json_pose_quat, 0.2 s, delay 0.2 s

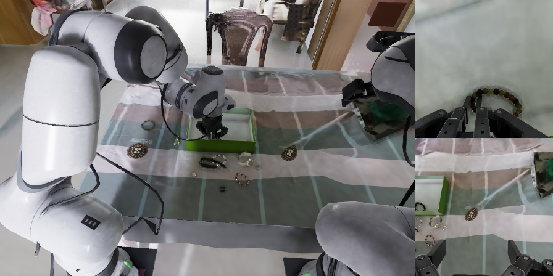R 344 -358 386, 48 2 -88, 2 -100 -2, 88. L 538 31 19, 8 -3 -100, -27 -96 0, 12. Camera -214 24 800, 70 2 -72, 6 -100 2
{"right": {"position": [0.344, -0.358, 0.386], "rotation": [0.011, -0.969, -0.006, -0.245], "gripper": 0.088}, "left": {"position": [0.538, 0.031, 0.019], "rotation": [0.007, 0.990, -0.137, 0.042], "gripper": 0.012}}

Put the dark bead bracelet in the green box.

{"left": {"position": [0.539, 0.031, 0.019], "rotation": [0.008, 0.990, -0.137, 0.042], "gripper": 0.053}}
